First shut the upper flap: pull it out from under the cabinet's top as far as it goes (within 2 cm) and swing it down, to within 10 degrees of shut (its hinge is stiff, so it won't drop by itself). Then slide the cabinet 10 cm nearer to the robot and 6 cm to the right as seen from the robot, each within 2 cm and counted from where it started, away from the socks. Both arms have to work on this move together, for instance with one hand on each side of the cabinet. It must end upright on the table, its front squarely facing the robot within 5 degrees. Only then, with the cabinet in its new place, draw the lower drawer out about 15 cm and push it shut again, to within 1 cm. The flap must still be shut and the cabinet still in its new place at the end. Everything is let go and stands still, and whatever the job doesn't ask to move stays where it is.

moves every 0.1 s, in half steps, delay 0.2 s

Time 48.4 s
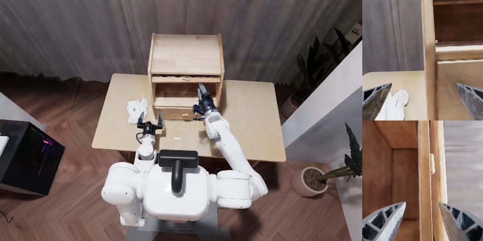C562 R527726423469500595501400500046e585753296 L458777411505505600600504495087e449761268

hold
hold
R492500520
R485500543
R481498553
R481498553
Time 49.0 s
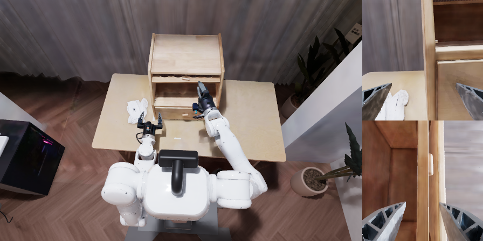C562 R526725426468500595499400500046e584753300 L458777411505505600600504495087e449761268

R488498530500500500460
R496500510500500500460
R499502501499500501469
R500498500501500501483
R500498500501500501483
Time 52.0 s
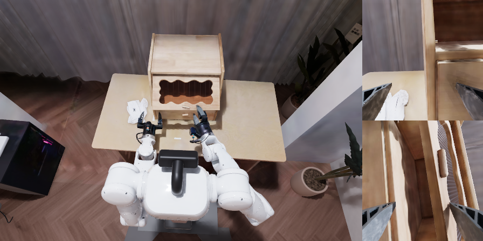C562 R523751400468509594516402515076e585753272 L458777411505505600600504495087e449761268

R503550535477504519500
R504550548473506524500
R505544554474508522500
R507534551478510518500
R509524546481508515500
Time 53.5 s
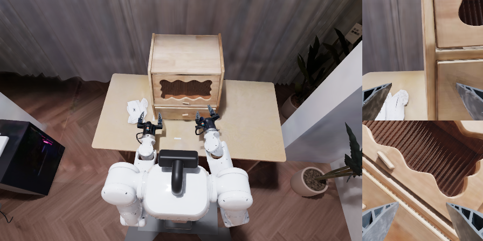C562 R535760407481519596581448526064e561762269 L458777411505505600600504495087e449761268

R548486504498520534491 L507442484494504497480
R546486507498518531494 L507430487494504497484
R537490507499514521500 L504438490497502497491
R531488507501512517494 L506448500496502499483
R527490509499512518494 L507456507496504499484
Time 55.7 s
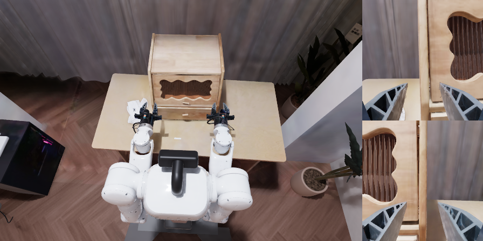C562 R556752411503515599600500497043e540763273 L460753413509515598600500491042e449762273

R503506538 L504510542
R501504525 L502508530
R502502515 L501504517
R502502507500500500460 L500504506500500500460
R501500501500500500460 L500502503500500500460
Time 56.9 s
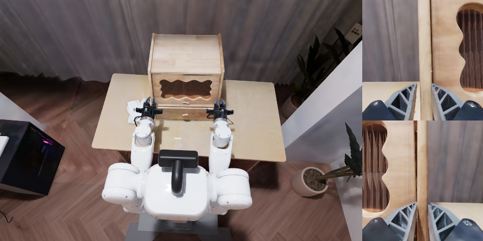C562 R557753420503516599600500497013e541764281 L461754422509515598600500491016e450764282

R517492470 L520494472
R521492462 L527494465
R525492458501504499490 L530494462501504499490
R528492452 L534494458501506499490
R529492451 L535494456
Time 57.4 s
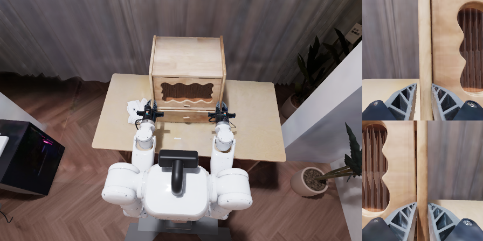C562 R559753413502516599600501498013e542764275 L463754417508516598600500492015e451763276

R531492449 L534494455
R531492449 L534494455
R529492451501504499490 L535494456501506499490
R529492451 L535494456501506499490
R528492455 L533494459
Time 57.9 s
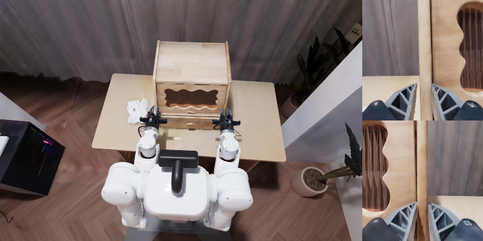C562 R564753402503516599600501497013e542762264 L468754406509516598600501490015e451760266

R527494457 L531494461
R522498468501504499490 L526498472
R516500477 L522500479
R509500487501502499532 L515500490500504497528
R508500491500502500532 L512500492500504497528
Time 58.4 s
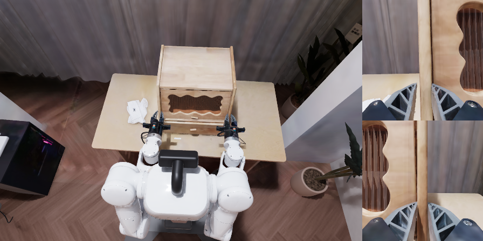C562 R568753393504516599600501495013e542758255 L473754398510516598599501489016e451757258

R506500497500502500525 L508500497500502500522
R501500499500500500506 L499500499500500500505
hold
hold
hold
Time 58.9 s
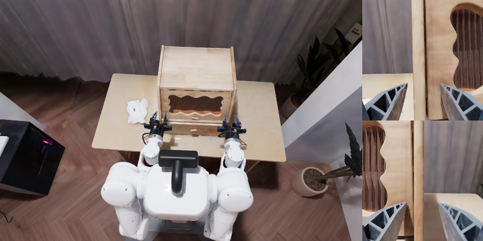C562 R570753391506515599600500494043e542758253 L475754397513516598599499487042e451756256

R492502485502494489500 L491496472504504501512
R486506468506490476500 L484494447508506500512
R485512464506490473500 L459494456507508498528
R483512468505490480500 L437492480507508498523
R484510474504490481500 L420488491510506501513
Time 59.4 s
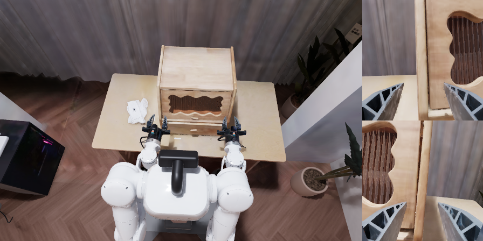C562 R569753388503511599599489498043e544755248 L473753391516512598599499484058e447753250

R489510482502492486500 L443494493507504501500
R484512477505490480500 L446496496507504501511
R479514470509486470500 L442496498507508498511
R472524468509484467500 L455500499504502501506
R471524473507486469500 L482502499
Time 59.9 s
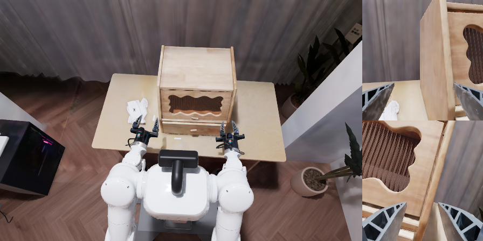C562 R565754381496505600595470506043e547750240 L458750388523504597597499477082e439749246

R467526477507486469500
R467526480509484467500
R464528486509484467500
R463528490509486467500
R459530494507484469500
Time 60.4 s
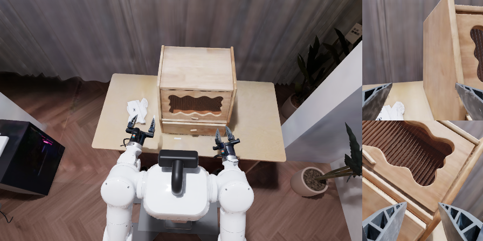C562 R557759375483499598580442514043e552745235 L455750388523503597597500477085e436748246

R458530499509484470500
R458526504510484469496
R455528504510484469500
R456528506512484467500
R456528506510486469500
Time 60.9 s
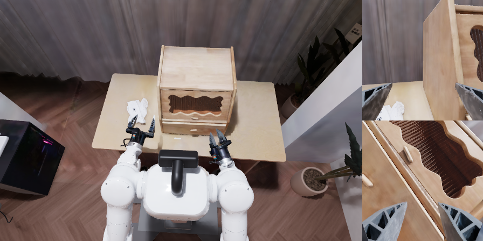C562 R547766374469499595556419517041e555746236 L455750388523503597597500477085e436748246

R456528506510486469500
R455526504510484469500
R455528504510484469500
R454526506510484469500
R454528506510484469500
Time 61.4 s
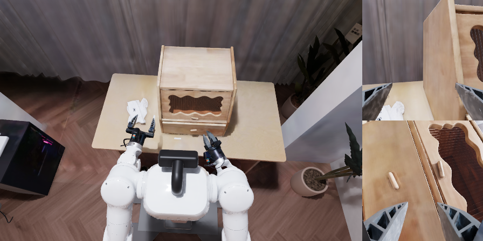C562 R536774375456502590527405515040e558749241 L455750388523503597597500477085e436748246

R456524506510484469500
R473514502506490481500
R477510504507492484500
R475516504506492481500
R475514504507492484500
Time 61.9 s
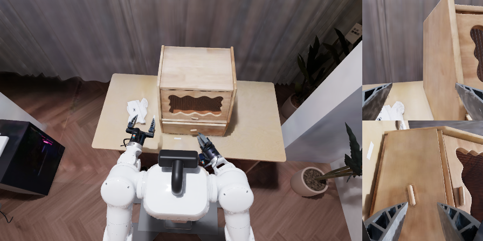C562 R527780375447507584501400509040e562752245 L455750388523503597597500477085e436748246

R482510502505494488500
R486508503504494490495
R486506503504494490495
R486506503504496490500
R485506502504496490500
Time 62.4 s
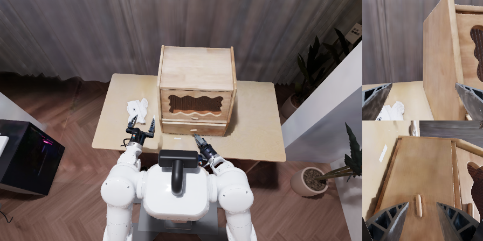C562 R522783376443511581488401504037e565752247 L455750388523503597597500477085e436748246

R485506502504494490500
R489506503504496493500
R494502503
R496500502
hold
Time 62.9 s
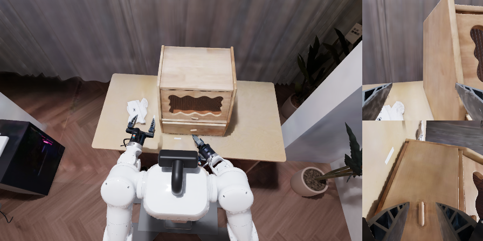C562 R520785376441513580480402501036e566753249 L455750388523503597597500477085e436748246

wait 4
R499500521
R500502541
R500500550
R499500548
R498500528499500501465
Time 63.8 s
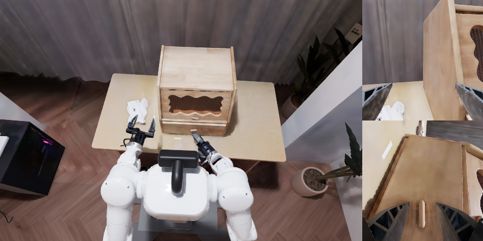C562 R520785381441513580480402501036e566755253 L455750388523503597597500477085e436748246

R497498509500500500465
R500500500500500500479
R500500500500500500493
R499498499500500500493
R499498499500500500493
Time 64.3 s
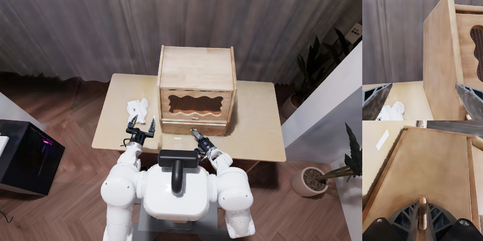C562 R520786386441513580480402501008e566757257 L455750388523503597597500477085e436748246

R498498473
R495498449
R495500429
R496500425
R496500422
R497500448
R495498449
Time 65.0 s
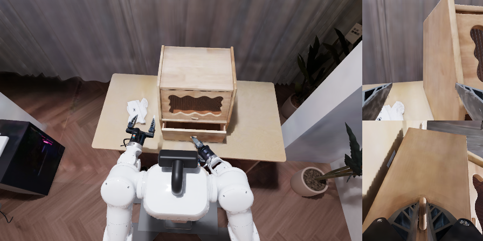C562 R519786373442513580480402501009e567751247 L455750388523503597597500477085e436748246

R497498445
R497500442
R497498453
R496498463
R498498470
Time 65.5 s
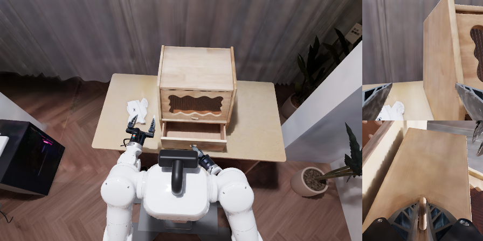C562 R518786361442513580480402501008e568744238 L455750388523503597597500477085e436748246

R498498476
R498498479
R498498482
R497498483
R498498485
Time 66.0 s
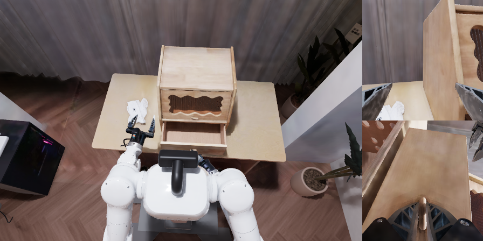C562 R518786354442513580480402501009e569740234 L455750388523503597597500477085e436748246

R498498482
R498498487
R498498496
hold
hold
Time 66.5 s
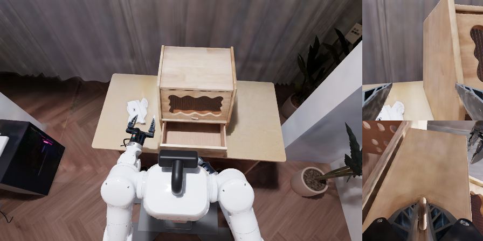C562 R518786350442513580480402501009e570738232 L455750388523503597597500477085e436748246

hold
R501498525
R500498552
R503498573
R503498576
R503498576
R502498557
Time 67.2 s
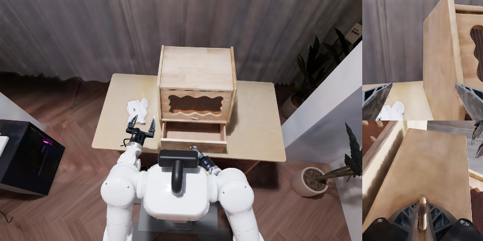C562 R518786361441513580480402502009e569744238 L455750388523503597597500477085e436748246

R502498557
R502500565
R503498576
R502498557
R502498551
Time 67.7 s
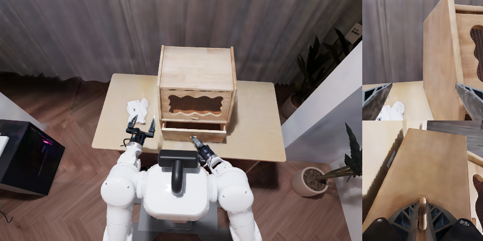C562 R519786375441513580480402501009e569752249 L455750388523503597597500477085e436748246

R502500557
R501498540500500500532
R500498514500500500532
R499502501500500500524
R500502500500500500506
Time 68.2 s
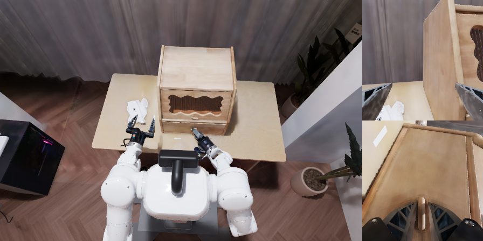C562 R520785388441513580480402501024e568757260 L455750388523503597597500477085e436748246

hold
hold
hold
R511500477500500500513
R520498455500500500513
R536472435497500500532
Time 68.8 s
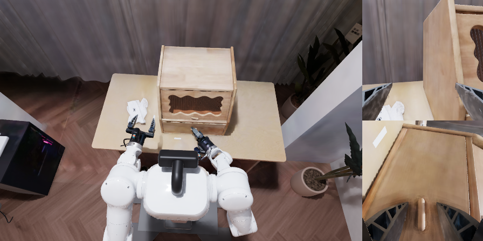C562 R519785388441513580480402501038e568757260 L455750388523503597597500477085e436748246

R544442429499500501526
R538438445501500499525
R527450462500500497513
R514472483499500499507
R505492494
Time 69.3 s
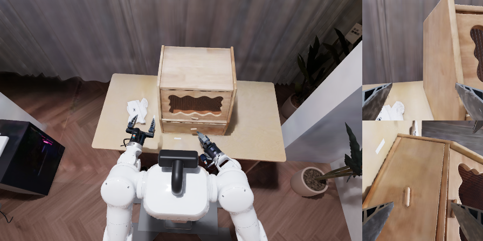C562 R527775374441513580480402501082e574748246 L455750388523503597597500477085e436748246

hold
hold
hold
hold
hold
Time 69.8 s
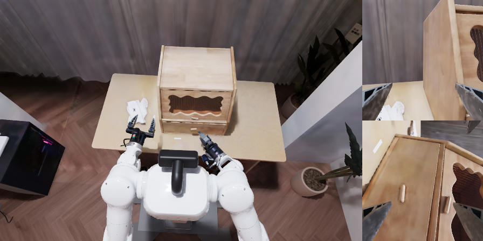C562 R529773372441513580480402501085e575746244 L455750388523503597597500477085e436748246

hold
hold
hold
hold
hold
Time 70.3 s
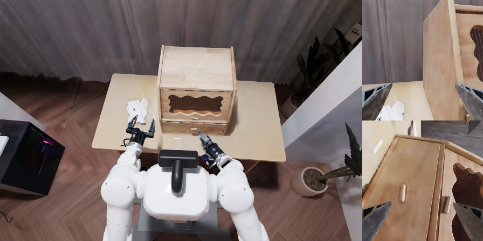C562 R529773372441513580480402502085e575746244 L455750388523503597597500477085e436748246

hold
hold
hold
hold
hold
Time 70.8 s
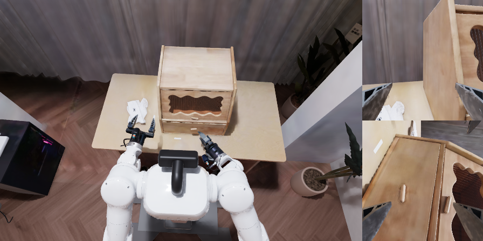C562 R529773372441513580480402502085e575746244 L455750388523503597597500477085e436748246

done
